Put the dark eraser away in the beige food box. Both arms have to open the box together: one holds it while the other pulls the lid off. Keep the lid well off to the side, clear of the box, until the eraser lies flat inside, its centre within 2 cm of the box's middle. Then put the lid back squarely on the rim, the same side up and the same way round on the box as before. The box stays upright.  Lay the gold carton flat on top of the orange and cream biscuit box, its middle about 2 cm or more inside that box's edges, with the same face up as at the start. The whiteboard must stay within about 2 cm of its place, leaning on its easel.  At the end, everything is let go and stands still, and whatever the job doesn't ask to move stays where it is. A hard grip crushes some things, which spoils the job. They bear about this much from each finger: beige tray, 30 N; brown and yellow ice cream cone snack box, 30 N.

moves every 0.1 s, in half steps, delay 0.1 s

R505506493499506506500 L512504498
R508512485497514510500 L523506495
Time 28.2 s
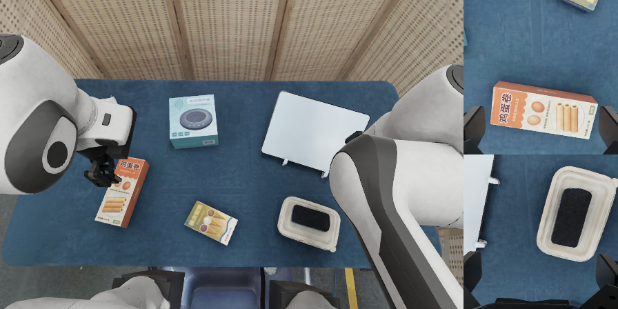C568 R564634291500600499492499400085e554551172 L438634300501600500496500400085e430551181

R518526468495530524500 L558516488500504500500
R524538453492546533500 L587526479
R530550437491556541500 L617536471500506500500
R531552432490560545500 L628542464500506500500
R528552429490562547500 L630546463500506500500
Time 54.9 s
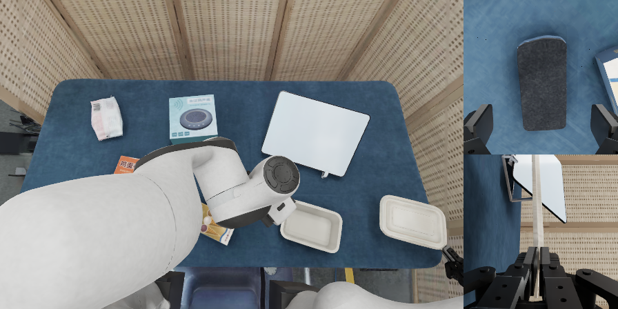C568 R652685255449498586502400499004e629591230 L514686291490599511425500433074e449546235

R500494500
R498496502
R498496502
R498496502
R498496502
R498496502
R498496502
R496496501
R496498501
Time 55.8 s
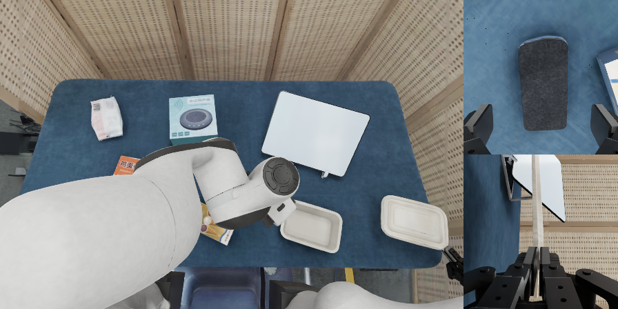C568 R653685254449498586502400498004e629591230 L515686291490599511426500433074e449546235

R496500501
R494500499
R494502499
R494502499
R496502499
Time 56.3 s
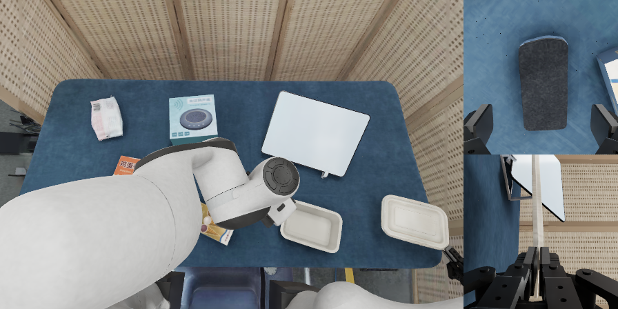C568 R652684254449497586502400498004e629590229 L515686291490599511426500433074e449546235

hold
hold
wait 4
L496512501
L493524505500498500500
L487554510498496500500
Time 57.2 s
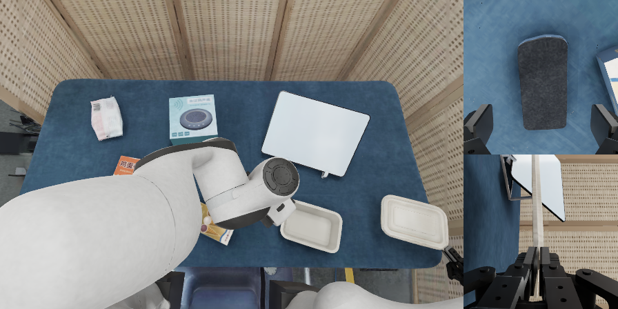C568 R652684254449498586502400499004e629590229 L514686291490599512425500433074e449546236

L488580515496492497500
L497594508493494495500
L508600499489494494500
L517594494487496494500
L523580495489498494500
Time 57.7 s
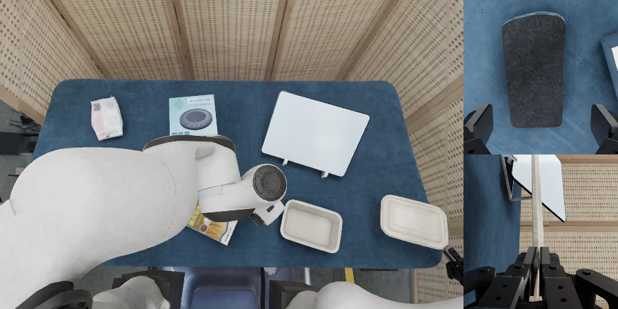C568 R652685255449498586502400499004e629590230 L508698293487598514427501431074e449549245

L528560500491498495500
L528544504495498495500
L526530505495498495493
L524520505497498496493
L522516505497500496494
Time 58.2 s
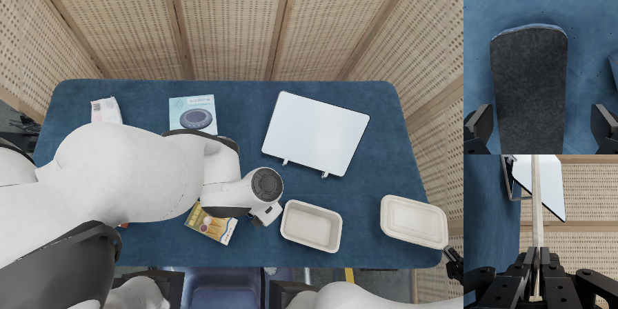C568 R652685255449498586502400499004e629590230 L509704293488599512427499431070e451553253

L520514505
L518516504
L518516502497498496500
L516516502
L514514502
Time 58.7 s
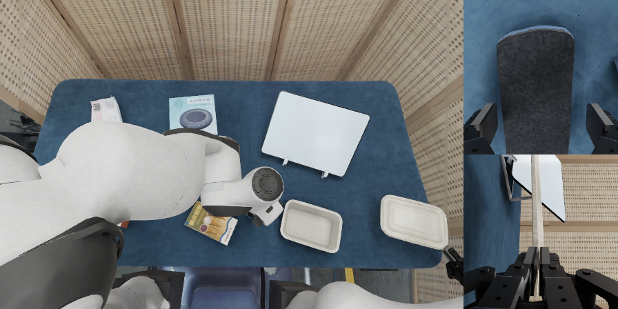C568 R652685255449498586502400499004e629590230 L510704293489599512427500431067e451553254

L508510499
L504504501
L500498500500500500468
L498494502500500500468
L498494502502500500469
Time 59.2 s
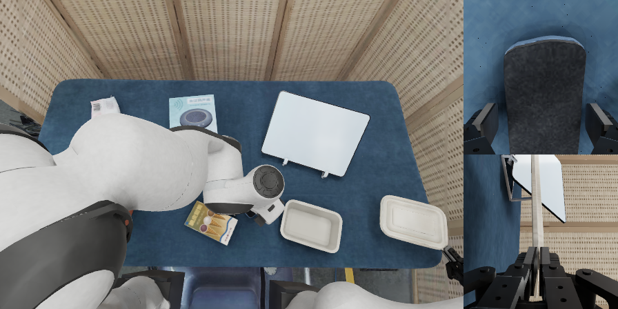C568 R652685255449498586502400499004e629590230 L512706293490599510428500431058e452555258

L496494499500500500484
L496494499500500502486
L496494499500500502487
L496494499500500502487
L496494499
L496494499
L496494499
L496494499
L496494499
L498496498
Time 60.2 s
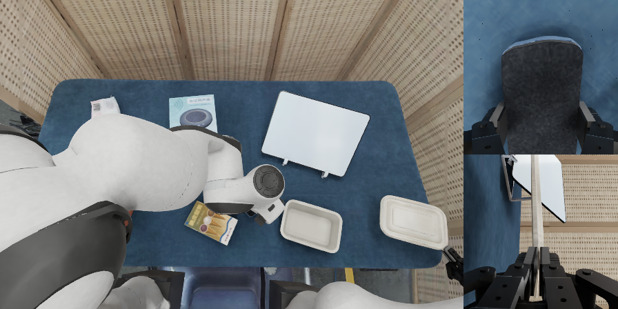C568 R652685254449498586502400499004e629590230 L512706294489599510428499431048e452555257

L498496498
hold
hold
hold
L496502497
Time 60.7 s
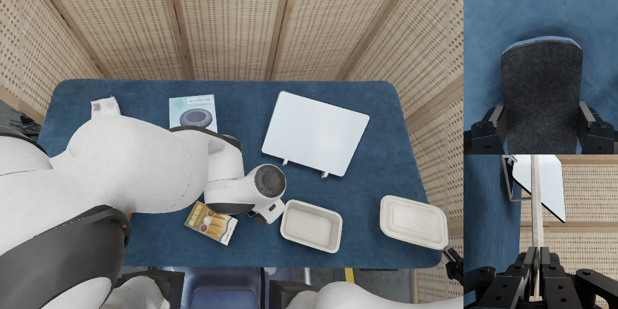C568 R652685254449498586502400499004e629590230 L512705294489599510428499431049e452554257

L496502497
hold
hold
hold
hold
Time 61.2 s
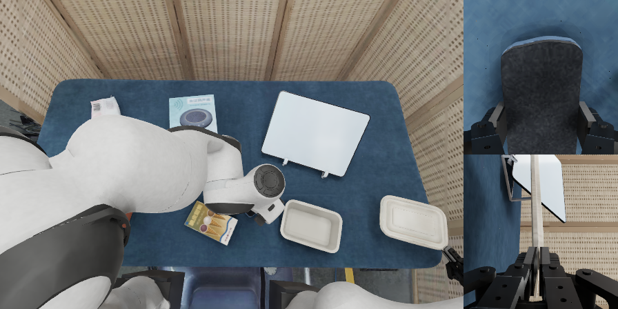C568 R652685254449498586502400499004e629590230 L511706293489599510428499431049e452554256

hold
L502484500
L502468500
L500432502
L496400503
L512392498506496503490
L530394490510490503490
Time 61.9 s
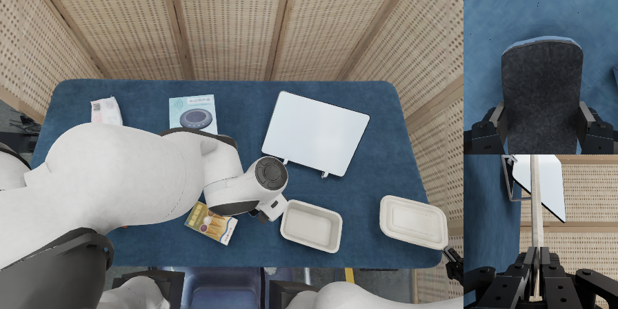C568 R652685254449498586502400499004e629590230 L513698293491599506429498430048e450551251

L575426470510478503490
L615454453506470503490
L651478441502460502490
L676494439496456499490
L685504442494454499490
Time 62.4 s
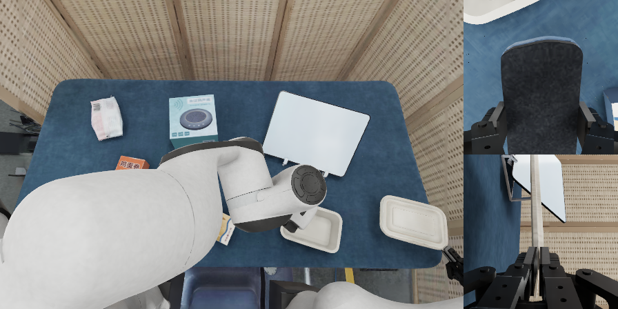C568 R652685254449498586502400499004e629590230 L527684286488599511440502420049e452548239

L684516450494454499490
L664524465494458501490
L646528477496462501490
L610532492498470502490
L582530503501476504490
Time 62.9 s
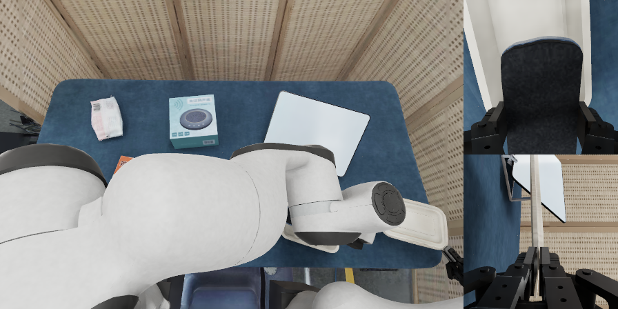C568 R652685254449498586502400499004e629590230 L555681273488599504461499408049e463554249

L551528513503486504490
L532524518505490505490
L519520521506494503490
L513518520508496503490
L512518518508496503490
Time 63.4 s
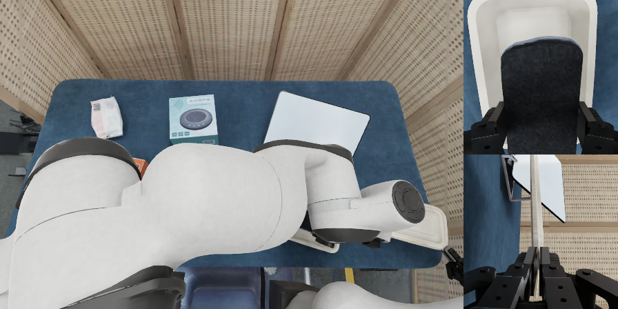C568 R652685254449498586502400499004e629590230 L562682272487599501467497405049e468559253

L514518518508496503490
L513518512506498503490
L513516508
L510510503
L504504503
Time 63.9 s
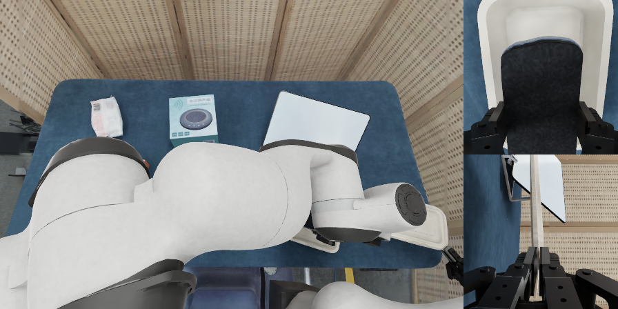C568 R652685254449498586502400499004e629590230 L564684273486599505469500405049e470560254

hold
L498494502
L496492499
L496494499
L494494499
L494494499
L494494499
L494494499
L494494499
L494496497
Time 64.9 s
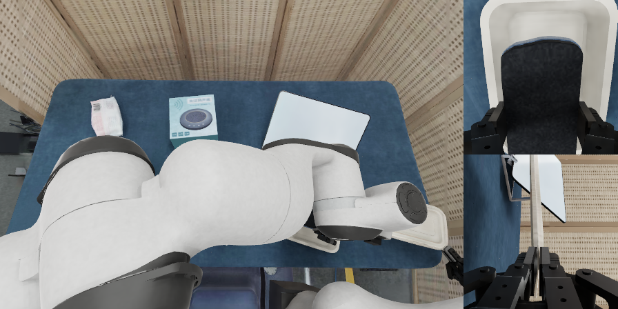C568 R652685254449498586502400499004e629590230 L564685274486599504469500405049e471561255

L494498497
L494500497
L496502497
hold
hold
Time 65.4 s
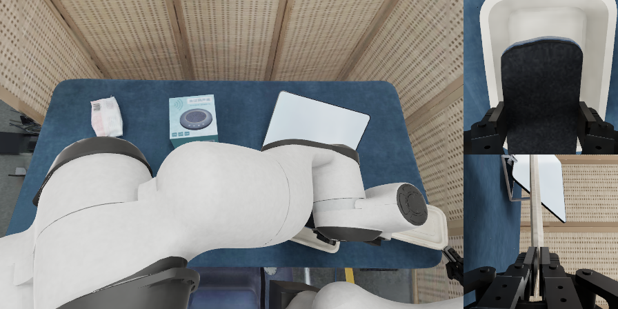C568 R652685254449498586502400499003e629590230 L564685274485599505469500405049e470561254

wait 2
L503512496
L505524495
L505552491498498500490
L510578487
L513596490
L515608492
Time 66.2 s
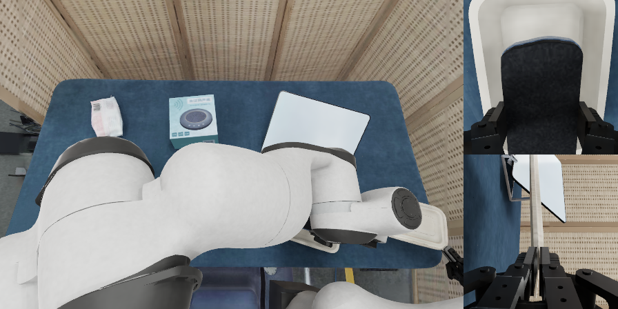C568 R652685254449498586502400499003e629590230 L562688273485599505468500405049e471562255

L517598496
L516584500
L518562502
L519542507
L521528507501496496514
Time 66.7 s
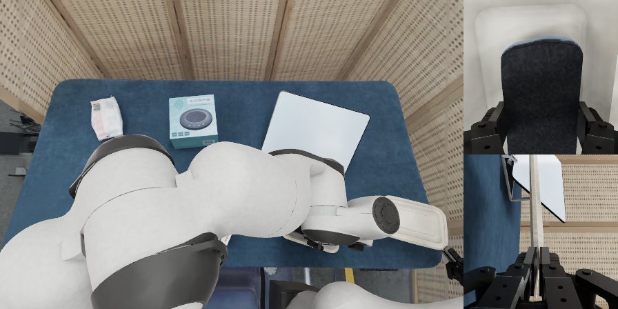C568 R652685254449498586502400499003e629590230 L562702271484599504468498405049e476568259

L523520507503496496511
L521518507502496498511
L519518507
L519518507
L517518506
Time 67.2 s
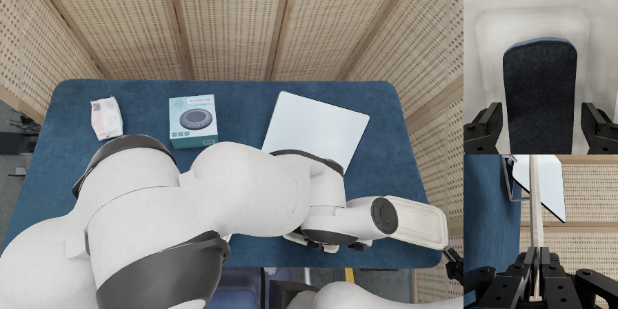C568 R652685254449498586502400499003e629590230 L562703271485599504469499405060e477568259

L515518506
L512516502
L508510501
L504504501
hold
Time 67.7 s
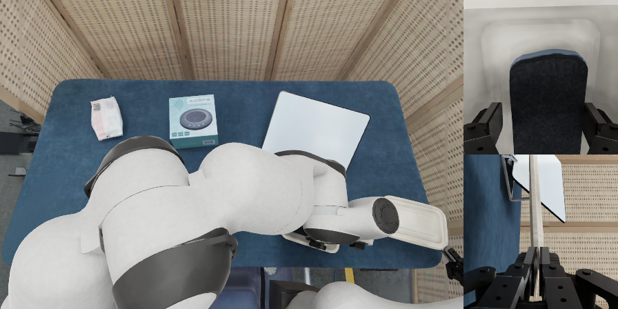C568 R652685254449498586502400499003e629590230 L565706272485599504470499405060e479571260

L498476502
L498460500
L496424499
L494390497
L501348490498500502513
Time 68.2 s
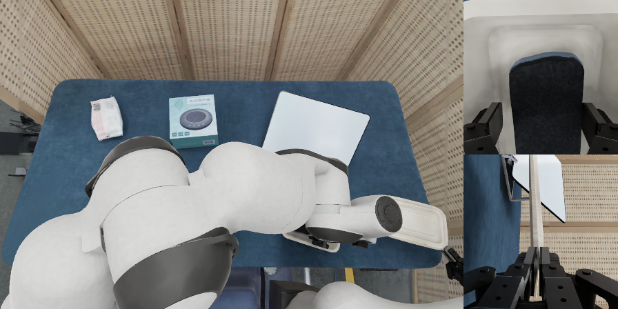C568 R652685254449498586502400499003e629590230 L566703273486599505470501404060e478570259

L506318483498500502513
L509318481498502502521
L509330479496504501510
L501374478494504503512
L495414479492502503500
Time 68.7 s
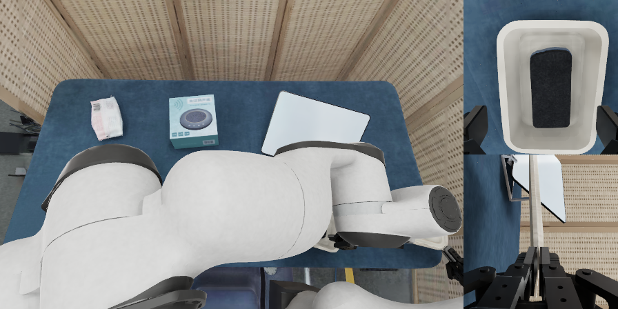C568 R652685254449498586502400499003e629590230 L572674272487599507471503404082e472561251

L488456480492502503500
L484482482490502503500
L483494480490504503500
L481494479490504503500
L481494479490504503500
